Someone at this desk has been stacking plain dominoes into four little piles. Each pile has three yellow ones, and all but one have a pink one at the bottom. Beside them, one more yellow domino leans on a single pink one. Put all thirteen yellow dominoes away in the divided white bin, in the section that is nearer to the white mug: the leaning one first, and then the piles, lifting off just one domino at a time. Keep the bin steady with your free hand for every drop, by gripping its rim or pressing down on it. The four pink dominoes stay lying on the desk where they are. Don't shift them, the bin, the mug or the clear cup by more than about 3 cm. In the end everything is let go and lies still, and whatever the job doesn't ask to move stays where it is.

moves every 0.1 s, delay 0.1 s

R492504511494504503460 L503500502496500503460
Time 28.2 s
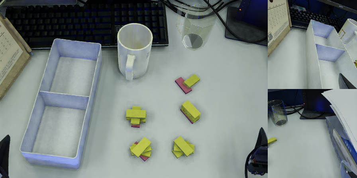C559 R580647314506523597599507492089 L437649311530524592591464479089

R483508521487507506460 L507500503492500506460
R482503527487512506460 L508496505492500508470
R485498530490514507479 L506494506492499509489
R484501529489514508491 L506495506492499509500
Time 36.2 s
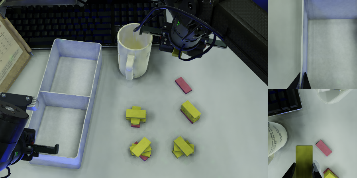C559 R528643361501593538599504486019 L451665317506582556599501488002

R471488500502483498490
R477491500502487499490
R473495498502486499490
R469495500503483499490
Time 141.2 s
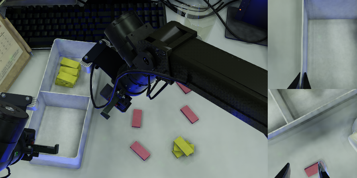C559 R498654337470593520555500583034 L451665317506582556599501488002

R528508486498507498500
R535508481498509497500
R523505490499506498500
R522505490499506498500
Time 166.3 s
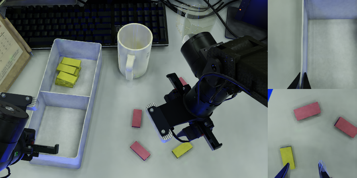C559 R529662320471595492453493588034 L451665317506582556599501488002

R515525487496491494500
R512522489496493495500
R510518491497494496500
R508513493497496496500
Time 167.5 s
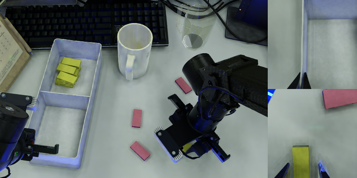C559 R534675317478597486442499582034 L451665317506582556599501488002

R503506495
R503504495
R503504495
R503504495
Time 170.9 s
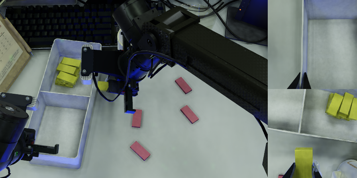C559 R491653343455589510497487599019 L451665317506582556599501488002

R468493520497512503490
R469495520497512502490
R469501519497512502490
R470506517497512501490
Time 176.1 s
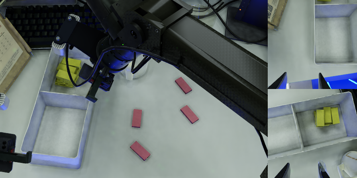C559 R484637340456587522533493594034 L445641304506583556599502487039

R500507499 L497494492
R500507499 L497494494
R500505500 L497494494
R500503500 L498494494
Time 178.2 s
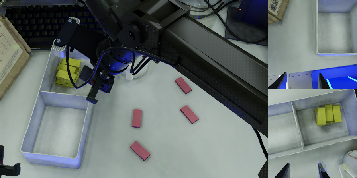C559 R484639340457588520532494594034 L443638299506583556599501488039

hold
hold
hold
hold
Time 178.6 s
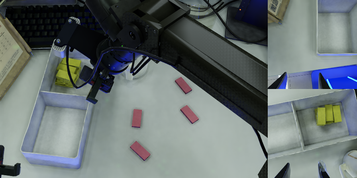C559 R484639340457588520532494594034 L443638299506583556599501488039

done
